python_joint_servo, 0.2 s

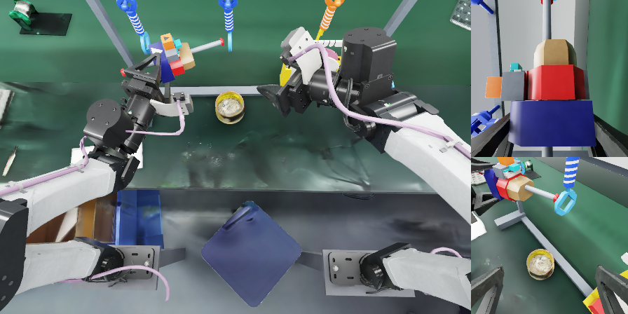R joints 23 87 62 -5 -28 -16, 381 -65 244, 53 73 -44, 82 -58 1, 83. L joints -18 88 29 58 -1 89, 411 181 220, 96 -29 -1, -1 -1 -100, 60. Camera 55 3 715, 30 2 -95, 2 -100 -2
right.servo_j([0.393, 1.511, 1.087, -0.094, -0.490, -0.277])
right.gripper.move(0.083)
left.servo_j([-0.314, 1.542, 0.508, 1.020, -0.013, 1.562])
left.gripper.move(0.060)

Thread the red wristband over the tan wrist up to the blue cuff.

right.gripper.move(0.084)
left.servo_j([-0.336, 1.551, 0.516, 1.015, -0.044, 1.563])
left.gripper.move(0.020)
